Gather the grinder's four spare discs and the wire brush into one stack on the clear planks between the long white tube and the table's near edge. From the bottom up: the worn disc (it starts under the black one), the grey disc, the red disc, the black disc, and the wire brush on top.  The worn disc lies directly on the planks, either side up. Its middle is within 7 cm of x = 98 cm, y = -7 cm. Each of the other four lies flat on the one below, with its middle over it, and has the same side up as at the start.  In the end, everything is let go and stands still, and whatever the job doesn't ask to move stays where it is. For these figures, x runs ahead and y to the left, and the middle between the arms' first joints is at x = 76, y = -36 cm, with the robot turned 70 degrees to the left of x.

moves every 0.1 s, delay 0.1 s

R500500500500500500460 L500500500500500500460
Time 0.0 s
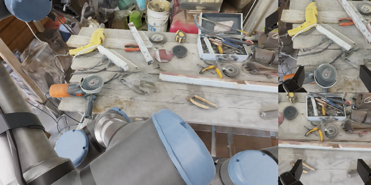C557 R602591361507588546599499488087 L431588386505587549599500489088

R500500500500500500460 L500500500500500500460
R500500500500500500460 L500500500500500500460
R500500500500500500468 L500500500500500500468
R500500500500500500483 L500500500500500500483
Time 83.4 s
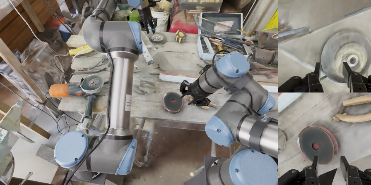C557 R542670349476595520573531439039 L508685492527595486584469455039

L499502500
hold
hold
L499502499
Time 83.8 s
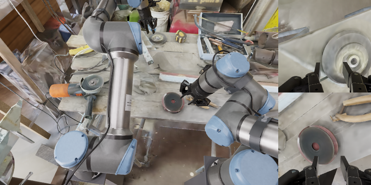C557 R542670349476595520573531439039 L508685492527595486584469456039

hold
hold
hold
hold
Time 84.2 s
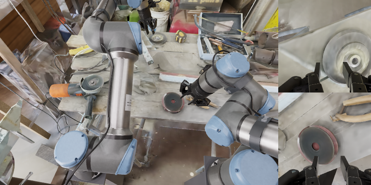C557 R542670349476595520573531439039 L508686492527595485584469456039

R498499502
R494495509
R489489519499499499500
R484483530499498499500
R479479540499497499500
R475477550
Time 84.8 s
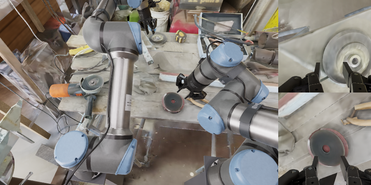C557 R537665356476595519574530440039 L508686492527595485584469456039

R473477560500497499500
R472479570500497499500
R473484578500496499500
R475489586499496500500
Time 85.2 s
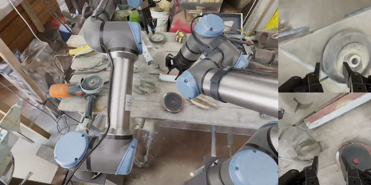C557 R527657379476595518577530443039 L508686492527595485584469456039

R479496591499496500500
R483503596499496500500
R489511598500496500500
R496519598500496500500
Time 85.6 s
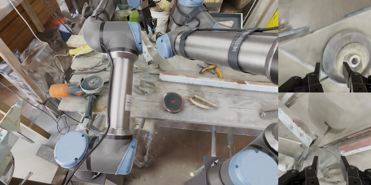C557 R519655412476596516580529447039 L508686492527595485584469456039

R503526595500496500500
R508532591500496500500
R513536585500496500500
R517539577500496501500
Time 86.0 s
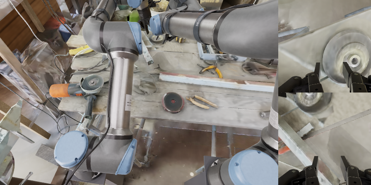C557 R520664446475595515582530451039 L508686492527595485584469456039

R521541567500497501500
R522540558500497501500
R522536547
R519531537
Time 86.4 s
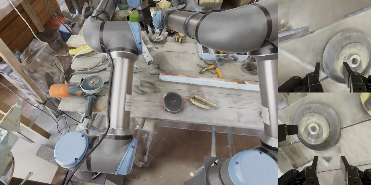C557 R527678470473595515584531455039 L508686492527595485584469456039

R516525526500499500500
R510516515
R505508506
R502503501
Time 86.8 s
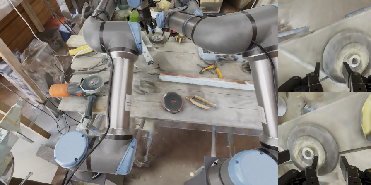C557 R531685479473595514584531456039 L508686492527595485584469456039

R501502500
R501502500
R501502500
hold
hold
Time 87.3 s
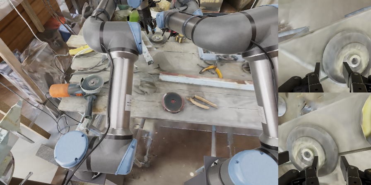C557 R532686479473595514584531456039 L508686492527595485584469456039

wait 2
R500504500 L501501500
R499508500 L502502499
R499507500 L502503499
R498507500 L503506498
R497507500 L504507498
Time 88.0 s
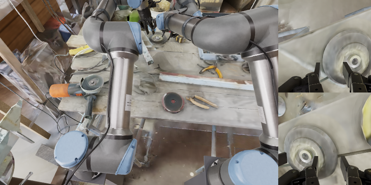C557 R532688479473595514584531456039 L508686492527595486584469456039

R497508501 L504509498
R497506501 L503508498
R497505501 L502507498
R497503500 L502507497
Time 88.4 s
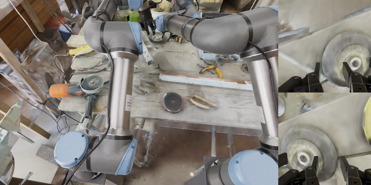C557 R531690480473595514584531456039 L509688492527595486584470455039

R497502501 L503505498
R497501501 L504504498
R496501501 L504503498
R496500501 L504503497
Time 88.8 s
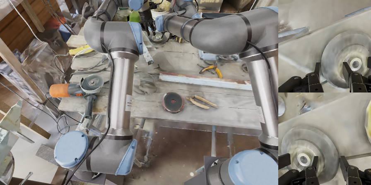C557 R530691480473595514584531456039 L510689491527595486584470455039

R496500501 L503503497
R496499501 L504501497
R496499501 L503500498
R496499501 L504500498
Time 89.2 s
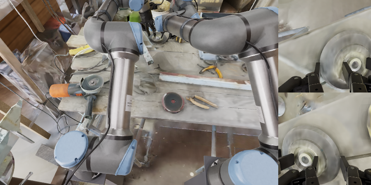C557 R530691480473595514584531456039 L510689491527595486584470456039

R496499501 L504500498
R495499501 L505500498
R495499500 L505499497
R496498500 L505499497
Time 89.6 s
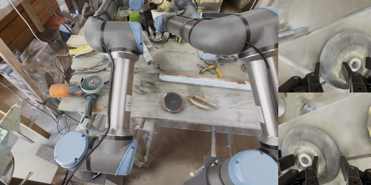C557 R530691481473595514584530456039 L510689491527595486584470456039

R496496500 L505498497
R496495500 L505497498
R496491500 L505494498
R495488500 L505491498
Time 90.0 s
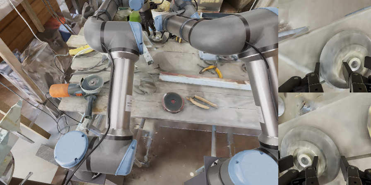C557 R530691481473595514584530455039 L510688491527595486584470456039

R495488501 L504494498
R495492501 L504497498
R495494501 L504500498
R495495501 L504500498
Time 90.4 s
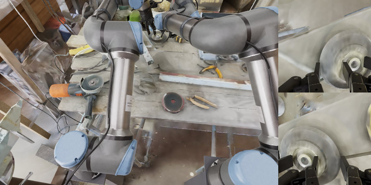C557 R530689481473595514584530455039 L510686491527595486584470456039

R495495501 L504500498
R495495501 L504500498
R495495501 L504500498
R495495501 L504500498
R496493497 L505497494
R496490493 L505495490
R496487488 L506492485
R496485486 L506490483
R497482481 L506487478
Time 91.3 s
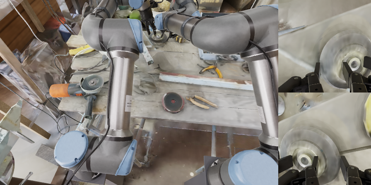C557 R530687478473595514584530455039 L510684488527595486584470456039

R498479477 L507484474
R498477474 L507482471
R498477474 L507482471
R498477474 L507482471
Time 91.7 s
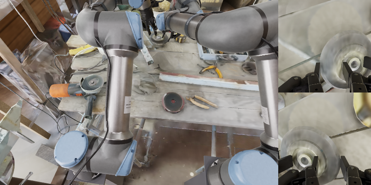C557 R531681469473595514584530455039 L511679479526595486584470456039

R498477474 L507482471
R498477474 L507482471
R498478474 L507483471
R498482478 L507486475
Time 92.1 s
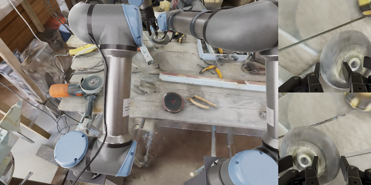C557 R532675460473595514584530455039 L512672469526595486585470456039

R498486482 L506491479
R497489485 L506494483
R498489485 L506494483
R497492485 L506497482
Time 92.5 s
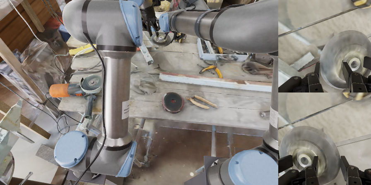C557 R532671453473595514584530455039 L513668463526595486584470456039

R498495485 L506499481
R498496484 L506501481
R498496484 L506500481
R497496484 L506501481
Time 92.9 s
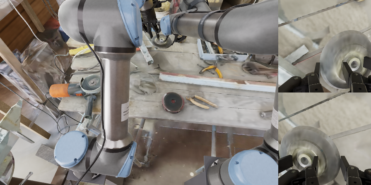C557 R533670447473595514584530455039 L513668457526595486584470456039

R497496484 L505500481
R498496484 L506500481
R498496488 L505500485
R498496488 L505501485
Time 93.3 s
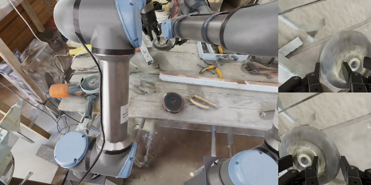C557 R533670441473595514584530455039 L514667451526595486585470456039

R497496487 L505501484
R498496484 L506501481
R498496484 L506501481
R498496484 L506500481
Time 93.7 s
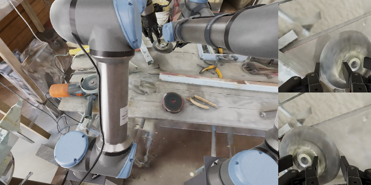C557 R534670436473595514584530455039 L514668446526595486584470456039

R498496484 L505500481
R498497484 L505500481
R498497488 L505501484
R498497488 L505501485
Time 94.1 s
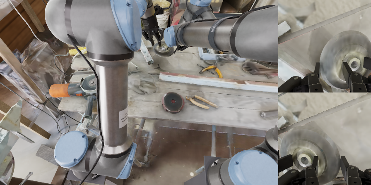C557 R534670430473595514584530455039 L515667440526595486584470456039

R498496487 L505501484
R498496484 L505501481
R498496484 L505500481
R498497484 L505500481
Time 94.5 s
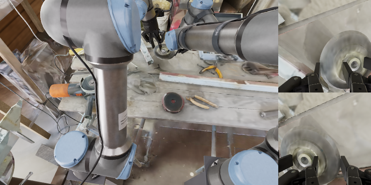C557 R534670425473595514584530455039 L515668435526595486584470456039

R498497484 L505500481
R498497484 L505501481
R498496488 L505501485
R498496488 L505501485
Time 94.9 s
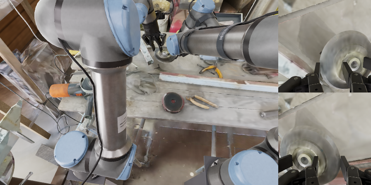C557 R535670419473595514584530455039 L515667429526595486584470456039

R498496487 L505501484
R498497484 L505501481
R499497484 L505500481
R499497484 L505500481
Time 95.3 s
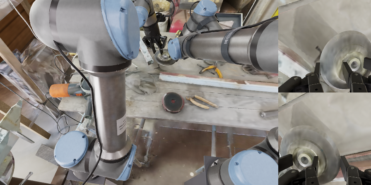C557 R535670414473595514584530455039 L516668424526595486584470456039

R499497484 L505500481
R498497484 L505501481
R498497488 L505501485
R498497488 L505501484
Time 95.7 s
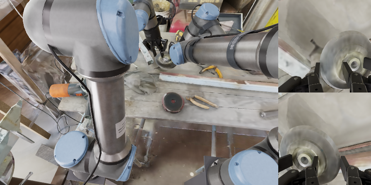C557 R536670408473595514584530455039 L517667418526595486584470456039

R498497487 L504501483
R498497484 L505500480
R499496485 L505500481
R499496485 L505501481
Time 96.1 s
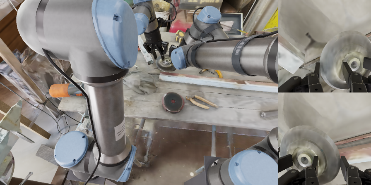C557 R536670403473595514584530455039 L517667413526595486584470456039

R499496484 L505501481
R498497484 L505501481
R498497488 L504500485
R498497488 L504501485
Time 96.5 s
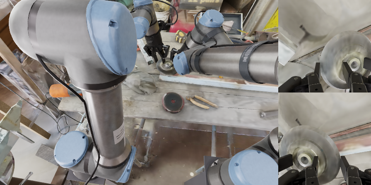C557 R537670397473595514584530455039 L518667407526595486584470456039

R499497487 L504501484
R499497484 L505501481
R499497485 L504500481
R499498484 L504500481
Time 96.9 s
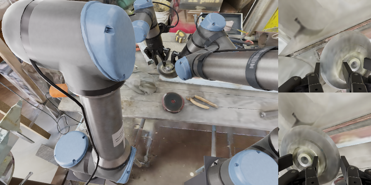C557 R537670392473595514584530456039 L518667402526595486584470456039

R499498484 L504501481
R499498484 L505501481
R499497488 L504501484
R499497488 L504500484
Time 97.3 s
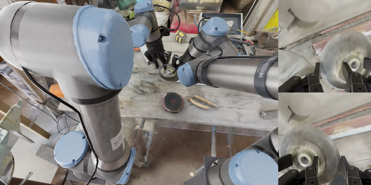C557 R538670386473595514584530456039 L518667396527595486584470456039

R499497487 L504501483
R499497485 L504501481
R499497485 L504501481
R499497485 L504500481
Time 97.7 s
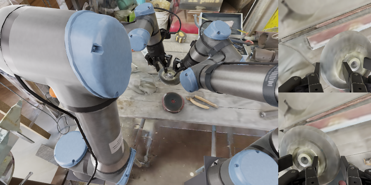C557 R538670381473595514584530456039 L519667391526595486584470456039

R499498484 L505500481
R499498484 L504501481
R498498488 L504501485
R498497488 L504501485
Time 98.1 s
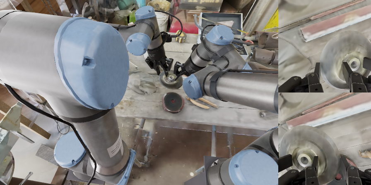C557 R539670375473595514584530456039 L519667385526595486584470456039

R499497487 L504500484
R499497484 L504501480
R499497485 L504501481
R499498484 L504501481
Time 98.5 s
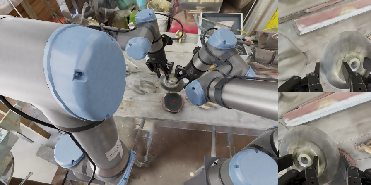C557 R539669370473595514584530456039 L520667380526595486584470456039

R499497484 L504500481
R499498484 L504500480
R499498488 L504501484
R499500488 L504503485
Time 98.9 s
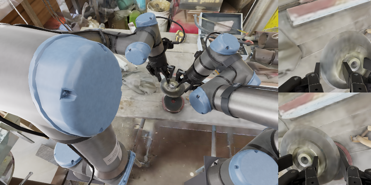C557 R539669364473595514584530456039 L520667374526595486584470456039

R499502488 L504505485
R499503485 L504506482
R499503487 L504506483
R499506489 L504509485
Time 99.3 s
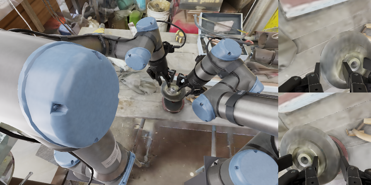C557 R540671359473595514584530456039 L521669369526595486584470456039

R499509491 L504512487
R499511491 L503514488
R498511491 L503515487
R498507495 L503511491
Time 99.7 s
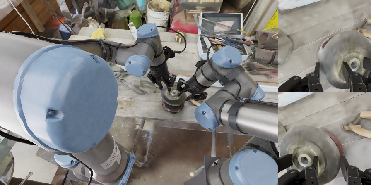C557 R540675355473595514584530456039 L521672366527595486584470455039

R498508497 L503511493
R498508499 L503512495
R498511498 L502514494
R498510499 L502513495
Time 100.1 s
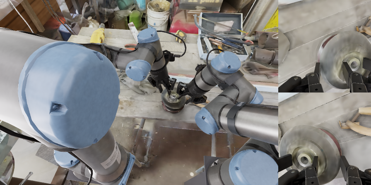C557 R540678353473595514584530456039 L521676364527595486584470455039

R498508499 L502512495
R498507499 L502511495
R498504500 L502508496
R498503501 L502506496
